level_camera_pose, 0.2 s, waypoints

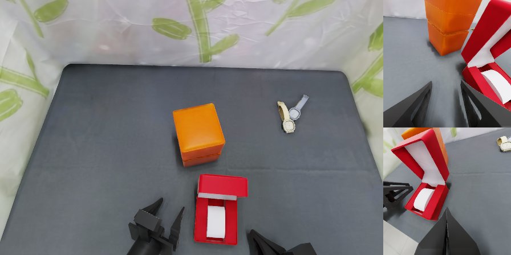R 144 504 -55, -39 51 77, 92 29 27, 0. L -48 519 5, 41 48 78, 91 -16 -38, 58. Base. Camera 552, 0 92 39, 100 -1 0
R536626236461551577592529527000 L488630251541548578591484462058 B500500500

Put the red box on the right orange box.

L488629252541547578591484462058
